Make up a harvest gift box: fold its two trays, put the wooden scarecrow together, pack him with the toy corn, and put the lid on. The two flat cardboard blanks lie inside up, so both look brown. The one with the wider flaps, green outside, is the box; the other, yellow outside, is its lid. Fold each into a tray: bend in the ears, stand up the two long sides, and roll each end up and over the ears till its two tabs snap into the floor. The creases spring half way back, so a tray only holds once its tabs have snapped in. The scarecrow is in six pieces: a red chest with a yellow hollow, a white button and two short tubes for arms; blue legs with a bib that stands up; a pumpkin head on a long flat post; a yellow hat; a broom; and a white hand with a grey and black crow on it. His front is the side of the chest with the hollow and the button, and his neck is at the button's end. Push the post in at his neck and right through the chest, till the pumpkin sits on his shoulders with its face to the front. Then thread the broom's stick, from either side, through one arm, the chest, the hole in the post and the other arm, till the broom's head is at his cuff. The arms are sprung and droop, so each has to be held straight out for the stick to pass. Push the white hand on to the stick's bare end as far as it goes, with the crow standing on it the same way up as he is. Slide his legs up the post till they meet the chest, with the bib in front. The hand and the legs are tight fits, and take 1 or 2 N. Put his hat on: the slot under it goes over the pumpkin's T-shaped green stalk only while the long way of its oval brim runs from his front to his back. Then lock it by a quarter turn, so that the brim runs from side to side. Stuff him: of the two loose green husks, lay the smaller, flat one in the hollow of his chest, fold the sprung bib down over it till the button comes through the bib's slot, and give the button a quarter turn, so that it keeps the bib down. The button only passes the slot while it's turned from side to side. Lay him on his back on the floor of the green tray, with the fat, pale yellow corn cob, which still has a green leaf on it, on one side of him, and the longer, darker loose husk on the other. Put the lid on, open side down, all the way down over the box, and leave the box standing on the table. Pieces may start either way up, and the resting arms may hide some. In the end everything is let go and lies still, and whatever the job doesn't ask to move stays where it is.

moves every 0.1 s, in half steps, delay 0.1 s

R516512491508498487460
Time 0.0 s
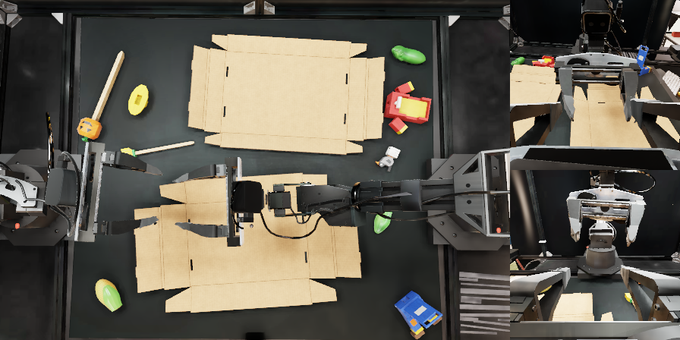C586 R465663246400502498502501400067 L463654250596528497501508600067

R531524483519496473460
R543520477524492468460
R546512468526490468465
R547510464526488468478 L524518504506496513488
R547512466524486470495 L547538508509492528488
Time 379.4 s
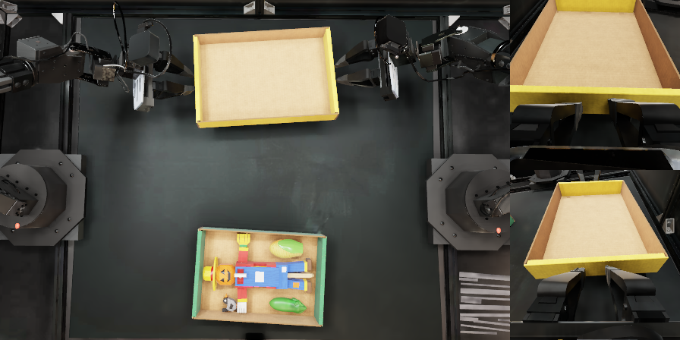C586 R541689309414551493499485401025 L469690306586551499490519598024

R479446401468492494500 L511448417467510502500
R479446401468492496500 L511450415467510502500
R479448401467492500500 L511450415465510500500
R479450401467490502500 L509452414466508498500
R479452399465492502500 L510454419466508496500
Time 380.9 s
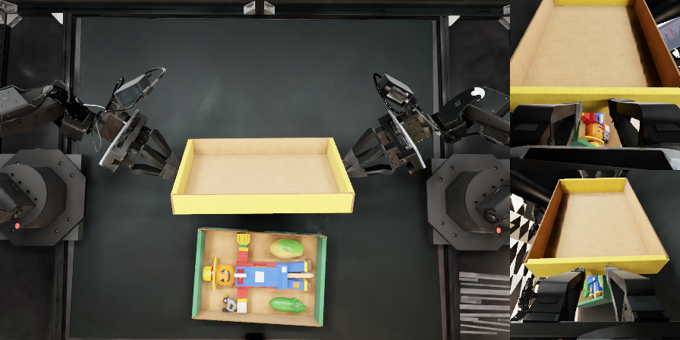C586 R539666257414531459497417444025 L467667257585530456498584554024

R487470423464512510500 L507470436461490493500
R489474423464514510500 L509474439461488493500
R491478427464516510500 L509478441463486493500
R490482431464518508500 L508480443462484495500
R490484433464520506500 L508482445462482497500
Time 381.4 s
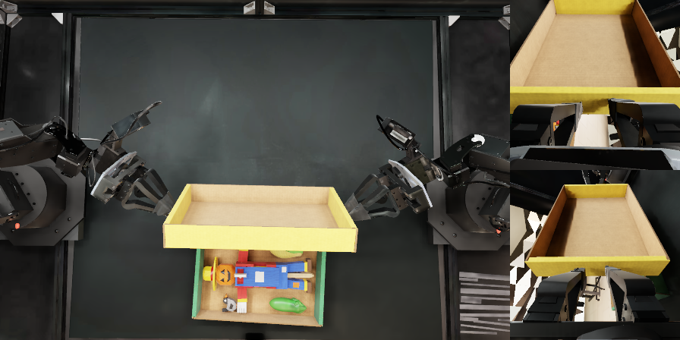C586 R538661238410514459499405469025 L466662239587515454499596529024

R489488435465522504500 L510486445462480497500
R490490441467522504500 L510488445462480499500
R492496466476518500500 L509494473476484500500
R490502474476520498500 L511496473477484502500
R491508484484518497500 L510502492486484501500
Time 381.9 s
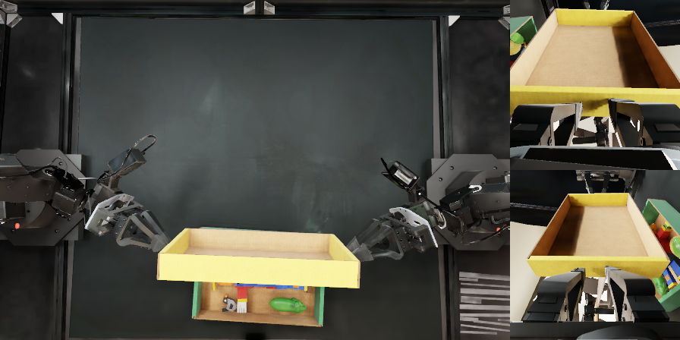C586 R538658224406503467500400491025 L466659227591503460499600505024

R490504468480520498500 L509502471479486502500
R489506480486518498500 L508506487487488504500
R491504470484522499500 L509504473483484503500
R490502464484526499500 L507508471483480505500
R489498457484526499500 L507506461481482505500
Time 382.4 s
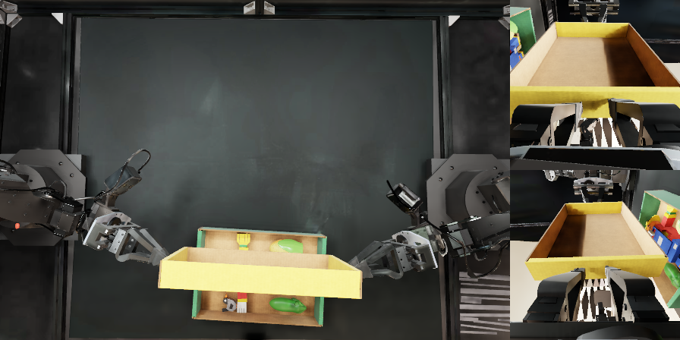C586 R537659216402500478499400506025 L466659219594499467498600491024

R490500478492518499500 L507506483489486504500
R493502481496514499500 L511504486493488503500
R493502481496512499500 L511502484494488501500
R494500475496510501500 L510498479494490501500
R494500479498510502500 L509498481494490499500
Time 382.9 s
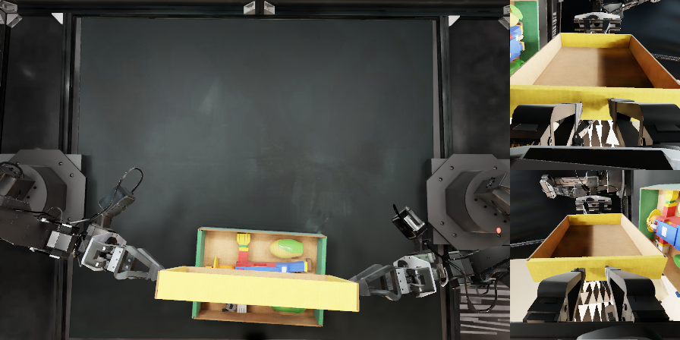C586 R537659210401500490499401515025 L466660214597499475496598481024

R495500481498508502500 L511498486496492499500
R495500483498508500500 L511498486496492499500
R495500485498508500500 L511500486498492500500
R495500485498508500500 L509500483498492500500
R494500489 L510500490
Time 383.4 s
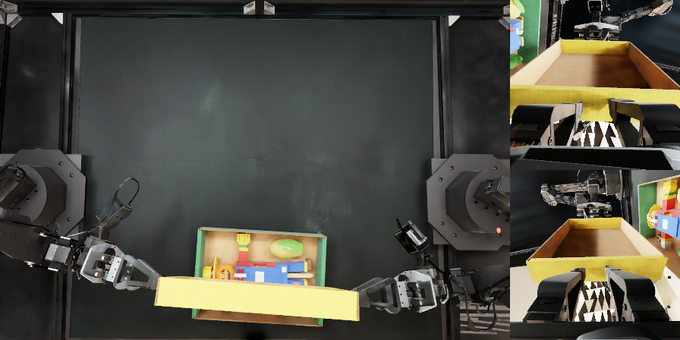C586 R537659206400500495499402520025 L466660211598499479496597476024

R495500495 L509498494
R494500499 L511500498
R494500499 L511498498
R494500499 L511498498
R494500501 L511500498
R494500501 L511500498
R494500501 L511498498
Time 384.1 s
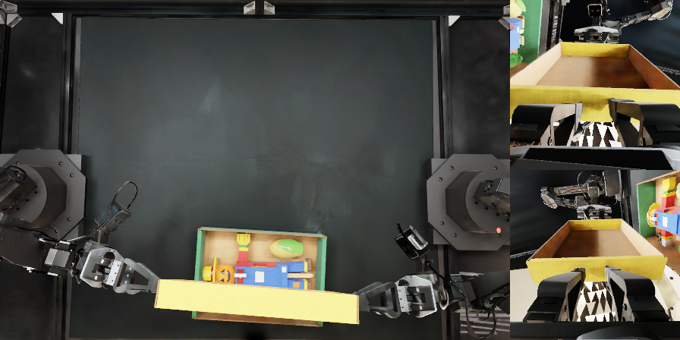C586 R537659206400500496499402521025 L466660210598499480496597475024

R494500501 L511498498
R494500501 L511496498
R494500499492512499500 L509498495492490501500
R495498495480522498500 L509498494481480505500
R495498493472528495500 L510500492472474507500
R495500493473530493500 L507502493470472509500
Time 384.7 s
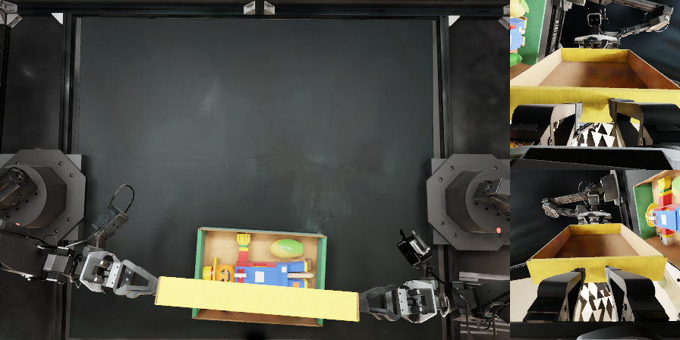C586 R537658205400502506500405532025 L466660210599500489496594465024

R495500495471528493500 L507506495471474513500
R495500495471528491500 L507506495471474513500
R495500493472526489500 L505508493471476515500
R493502493470524488500 L506508491471476515500
R493502493470522487500 L506512491471478517500
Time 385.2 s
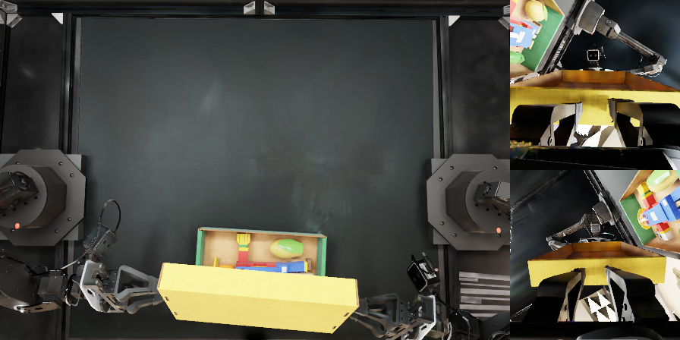C586 R536659204404514526503417555025 L465661209599511507495582443024

R493504493470520485500 L507510493471478517500
R493504495470520485500 L508510491470480519500
R491504496468518484500 L509512494470482519500
R488504500468518484500 L508512491470484519500
R487502502466516484500 L509510494470486519500
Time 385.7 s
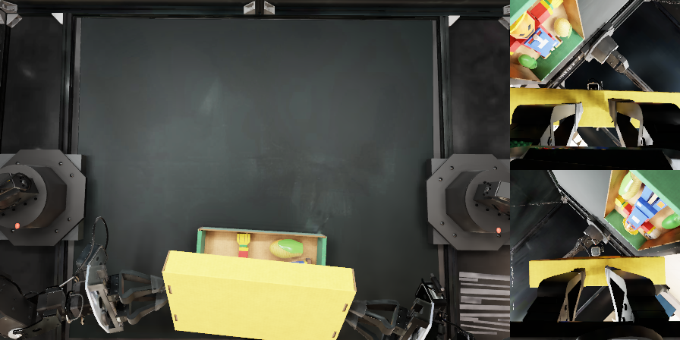C586 R537661202413534535503432573025 L465665209594529518494565425024

R485504505466514484500 L511510494468486519500
R485504505466512484500 L513512498470486519500
R485506503468510484500 L514514500471488517500
R485506505468510486500 L516516501471490517500
R482508509468508486500 L516518501469492517500
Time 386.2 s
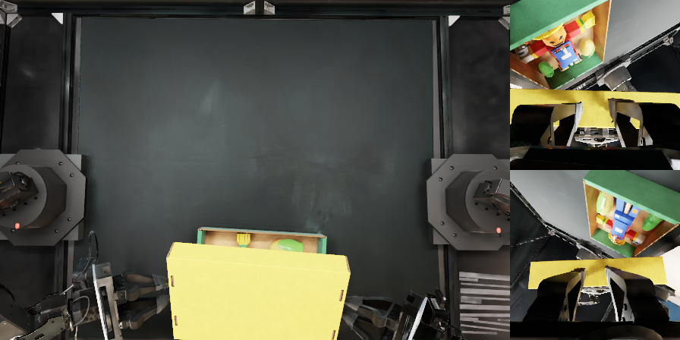C586 R537665203423555533504453588025 L465670208586548517493545411024

R482510509468506486500 L516518499469492517500
R482512509468504488500 L516522499469492517500
R480512511470502488500 L516520499469494513500
R481508513481500495500 L517510497478498508500
R481508517488500498500 L516508501485500503500
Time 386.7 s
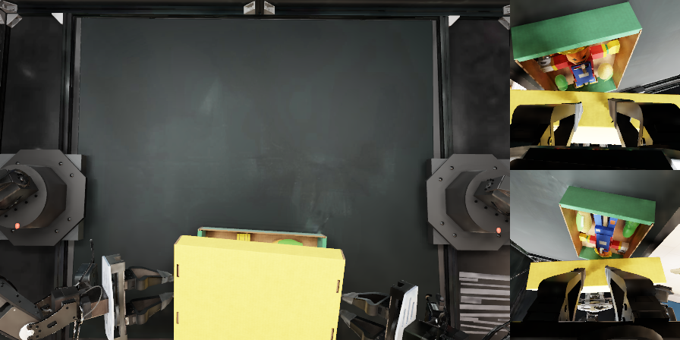C586 R537670202433571519503477597025 L464676207577563508493522403024

R480508519492500499500 L515510505489500502500
R478506520492500501500 L515512507491498503500
R478506520494500501500 L515512507493498503500
R480508519494500501500 L515512509493498503500
R480508519494500501500 L515516509491498503500
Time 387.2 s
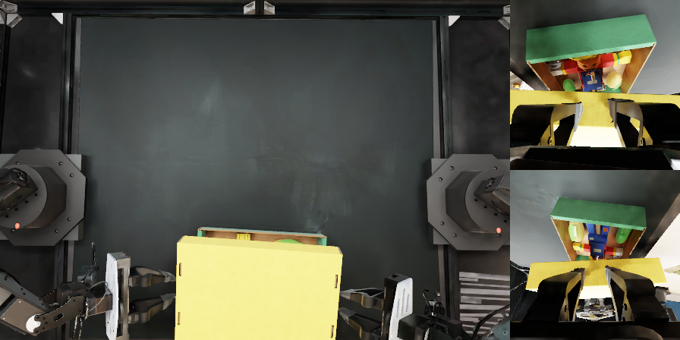C586 R538674202436576513502485599025 L464679207575567503492513401024

R478500518 L515512509
R480496519 L515504509
R480492519 L515500507
R480492519 L515500509
R479490517 L515498509
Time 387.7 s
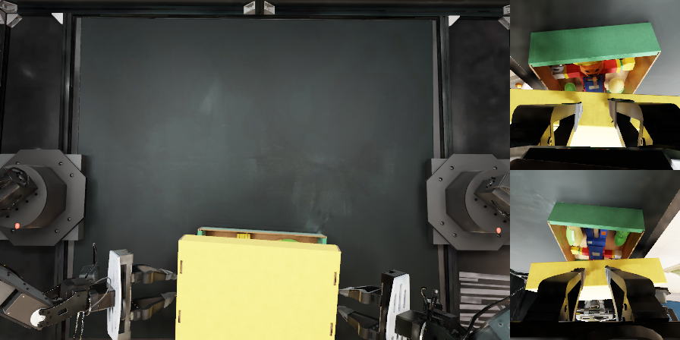C586 R538675203437577511502488599025 L464681207574568501493509401024

R479492517 L515500507
R481492517503500505500 L515500509
R481492517503500505500 L515498507
R479492517503500505500 L515500509
R479490515505498505500 L515500509
R481490515503498505500 L515498507
R481510513495502503500 L516524511494502497500
R484526509486504500500 L516548513487504496500
R484522511490502500500 L514540513492504497500
R483526515 L513534508
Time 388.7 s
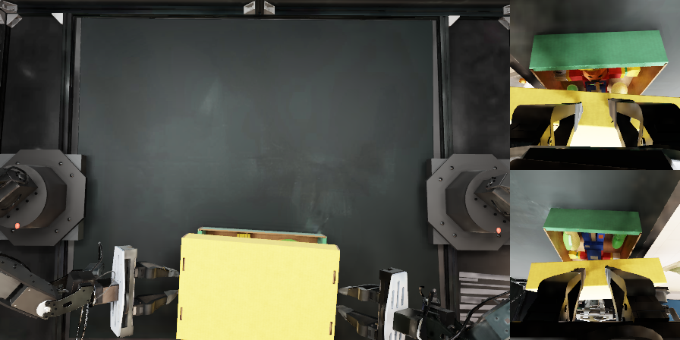C586 R538678202438578506504495600025 L465686207574567495492501400024

R483532515 L513534508
R483534515 L513538508
R483532515 L513534508
R483522513 L513524508504500499500
R483512515 L511514508
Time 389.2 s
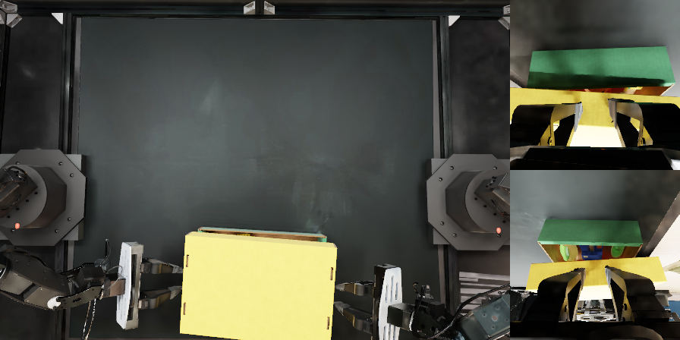C586 R538685202438579506504496600025 L465693207575566495491501400024

R488504520 L518506513
R493500525 L523504518
R497498526 L526502523
R492494521 L523502520
R493490519 L521502520
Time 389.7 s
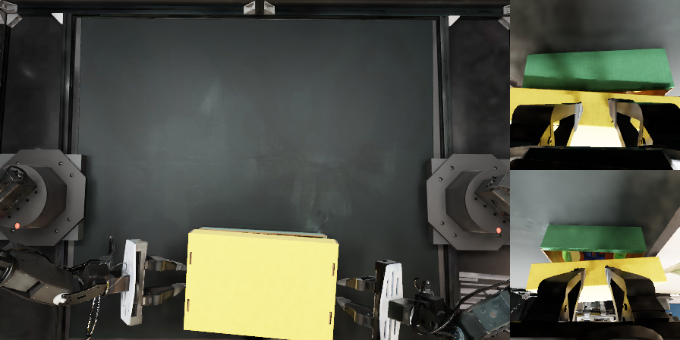C586 R540686204439579506504495600025 L466694208574566494491501400024

R494490521 L523500520
R496490524 L526500523
R495492519 L525500521
R491492515 L521500518
R488492512503498505500 L516500513
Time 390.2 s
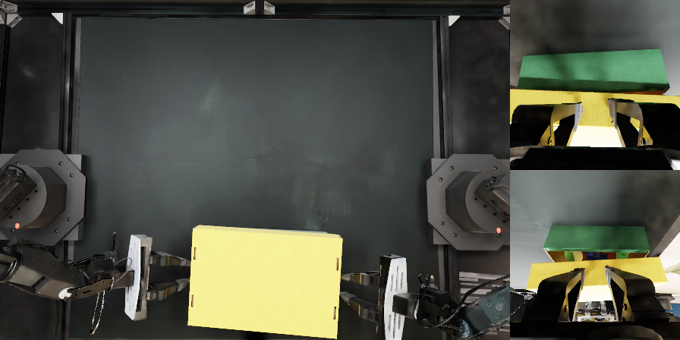C586 R542686207439579506505495600025 L468694210574567494491502400024

R486492510503496505500 L516498511
R486492510 L516498511
R486492510503498505500 L516498513
R486494512506498503500 L514498511
R486492512503498505500 L514498511
R486494510 L514498511
R486494510 L514498511
R484494509503498505500 L514498511
R487506516499496506500 L514502513498496502500
R490520523494494509500 L515508517493492505500
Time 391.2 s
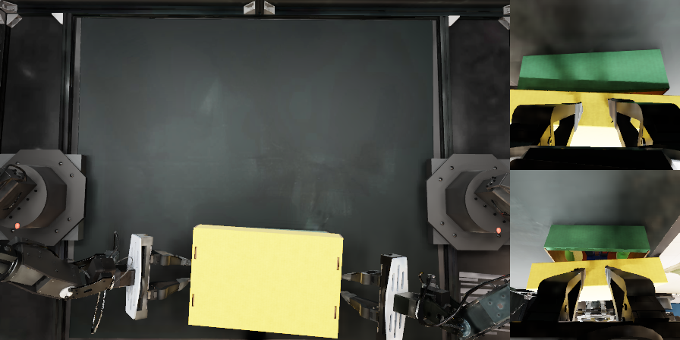C586 R542687207439579505504496600025 L468694211574567494491501400024

R490528523492496511500 L514512515491494506500
R490530521492498513500 L514512513490496508500
R489532516496498511500 L514516513493498507500
R491536515498496510500 L514518513493496505500
R487532514503496507500 L512522510
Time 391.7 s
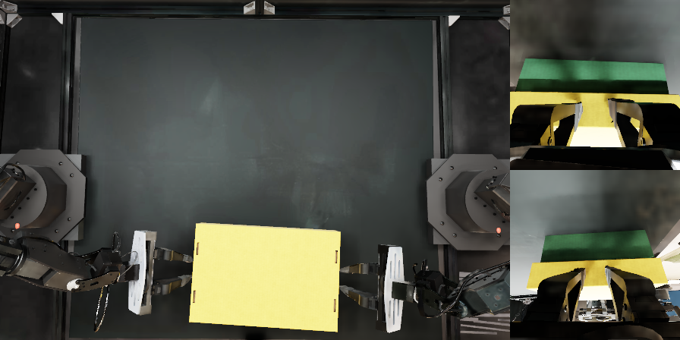C586 R542694208433574498505507600025 L469697211570571490494491401024

R486526512506496503500 L513524508
R485516514506498503500 L510518510
R485514514 L512514510
R485514514 L512514512
R485516514 L512516510
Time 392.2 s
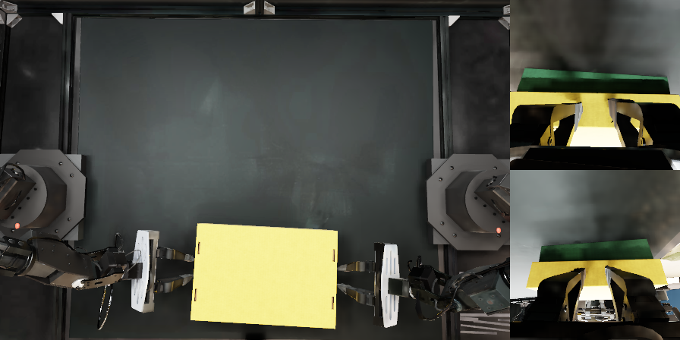C586 R542698208433574497503507600025 L468701211569571489494490401024

R485510514 L512510510
R485510516 L514510511
R485512516 L515512509
R487510516 L514510511
R485502516 L512504510
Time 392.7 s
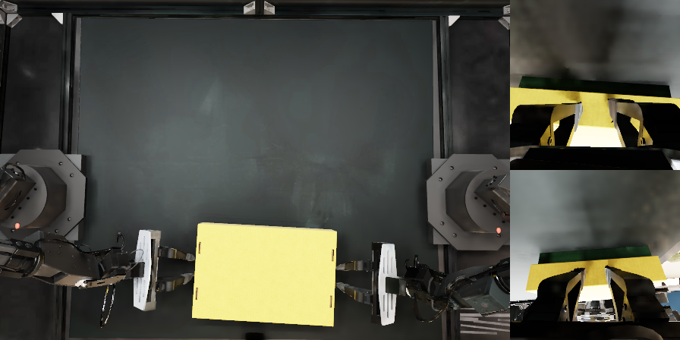C586 R542702208433574497503507600025 L469704211569571489494491401024

R485498516 L512504510
R483496515 L510504510
R483496515 L510504510
R483496515 L512502510
R483496515 L510502510
R483496515 L512502510
R483496515 L510504510
R483496515 L512504512
R483496515 L512504512
R488498508502500502500 L507502505500498500500
R492500501500500500500 L506498499
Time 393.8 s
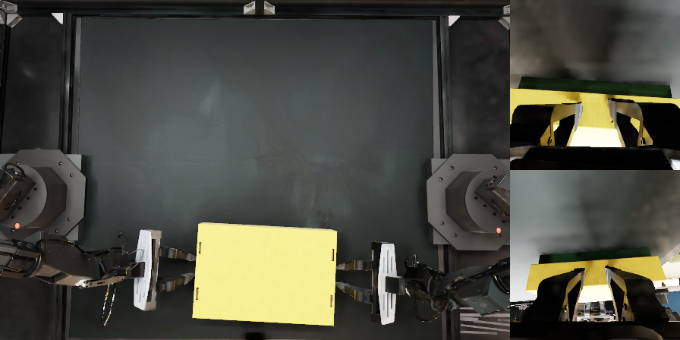C586 R542702208433574496503507600025 L469704211570571489494491401024

R504500501 L496500499
R514500500 L484500501
R537476498 L463474502500502500500
R558452496 L440454504
R572438495 L429442501
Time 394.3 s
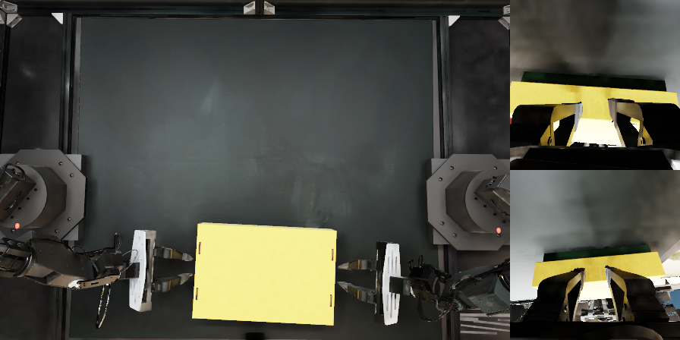C586 R546697208432573498505508600025 L465698211571570490494492401024

R576438497 L427440501
R551464499 L451468503
R526490501 L473494503
R509504504 L489510504
R504506503 L493512503
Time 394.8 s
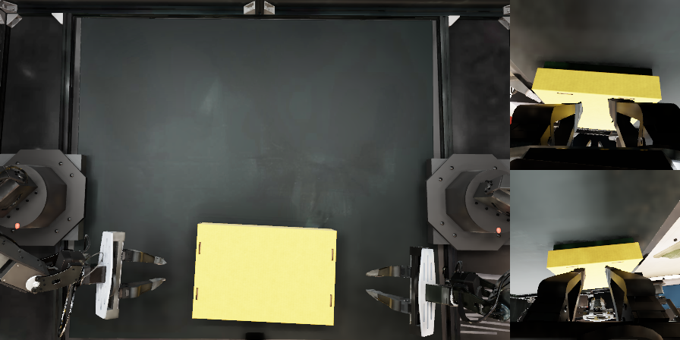C586 R555689207433574497505509599025 L456690212570570489495489401024

R504506503 L496512501
R504506501504496501500 L496512501
R502504500 L496510499
R503502496 L498506500
R502504500 L498504500
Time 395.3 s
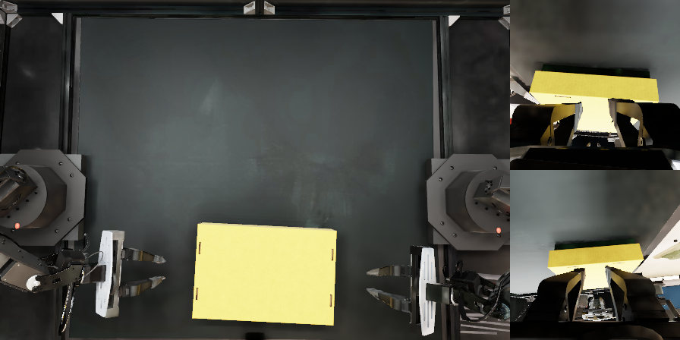C586 R555689207432574497504508600025 L456691212570571490495490401024

R502504500
hold
hold
hold
hold
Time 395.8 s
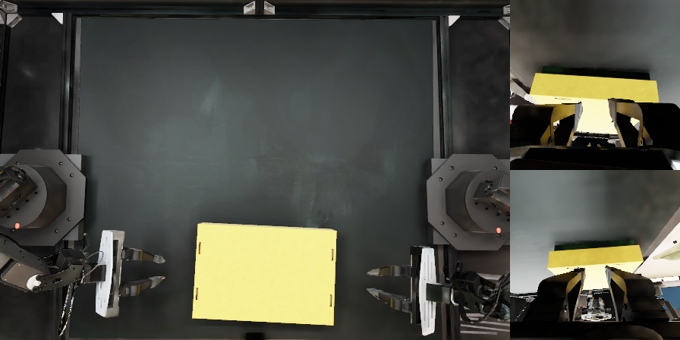C586 R555689207432574497504507600025 L455691212569571490495491401024

hold
hold
hold
hold
hold
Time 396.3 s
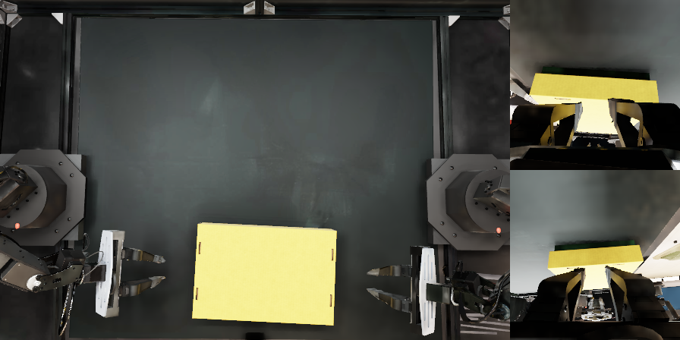C586 R555689207432574497504507600025 L455691212569571490495491401024

hold
hold
hold
hold
hold
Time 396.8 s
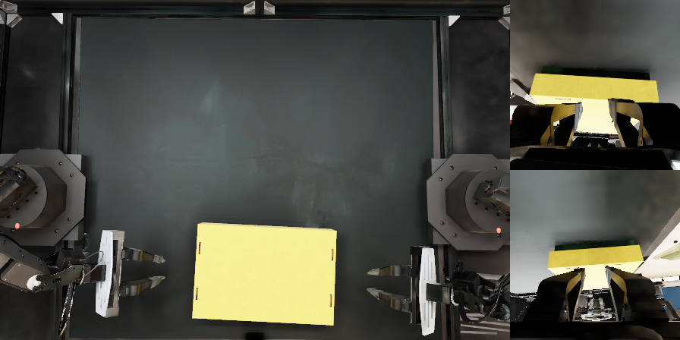C586 R555689207432574497504507600025 L455691212569571490495491401024

done
